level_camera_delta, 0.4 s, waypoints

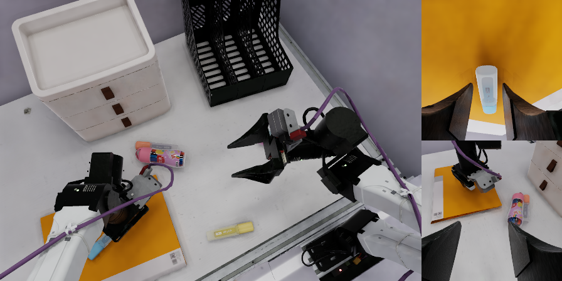R 50 552 177, -99 1 -12, -12 3 99, 60. L -232 724 61, -1 100 3, 75 3 -66, 38. Camera 761, 0 93 37, 100 0 0

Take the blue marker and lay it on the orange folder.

R500500500500500500499 L500462487495500499510
